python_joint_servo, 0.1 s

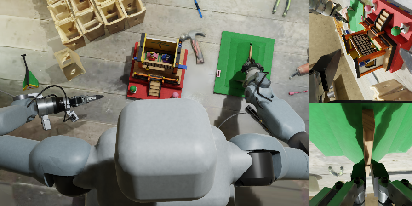R joints -67 40 -6 83 -112 4 -25, 448 -430 98, 69 -14 -71, 20 98 0, 8. L joints 22 -19 79 -77 74 -10 -59, 270 234 216, 21 -91 -36, 12 39 -92, 79. Camera 13 18 1544, 17 -1 -99, -3 -100 0
right.servo_j([-1.176, 0.690, -0.098, 1.440, -1.960, 0.069, -0.431])
right.gripper.move(0.008)
left.servo_j([0.376, -0.333, 1.375, -1.347, 1.290, -0.168, -1.031])
left.gripper.move(0.079)

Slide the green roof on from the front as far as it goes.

right.servo_j([-1.185, 0.670, -0.092, 1.472, -1.944, 0.076, -0.436])
right.gripper.move(0.000)
left.servo_j([0.374, -0.328, 1.375, -1.344, 1.315, -0.141, -1.037])
left.gripper.move(0.080)
